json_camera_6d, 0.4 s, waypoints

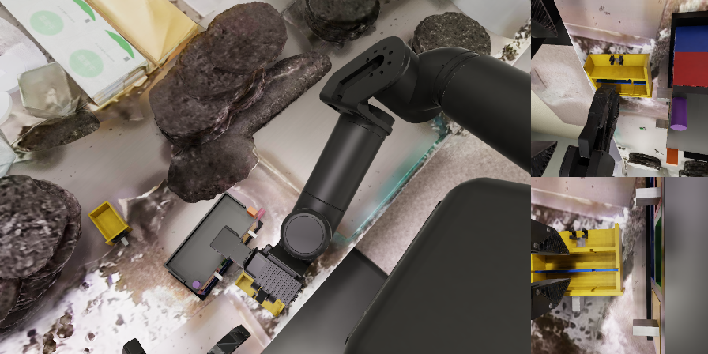R 20 227 860, 1 32 95, 60 -76 25, 29. L -40 309 758, 64 -34 69, 29 -72 -63, 108. Camera 946, 0 -31 -95
{"right": {"position": [0.020, 0.227, 0.860], "rotation": [-0.800, -0.566, 0.199, 0.600, -0.759, 0.253], "gripper": 0.029}, "left": {"position": [-0.040, 0.309, 0.758], "rotation": [-0.715, -0.601, 0.359, 0.293, -0.723, -0.626], "gripper": 0.108}}

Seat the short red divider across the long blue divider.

{"right": {"position": [0.018, 0.225, 0.854], "rotation": [-0.799, -0.568, 0.195, 0.601, -0.757, 0.258], "gripper": 0.050}, "left": {"position": [-0.041, 0.309, 0.758], "rotation": [-0.714, -0.601, 0.358, 0.294, -0.722, -0.627], "gripper": 0.108}}
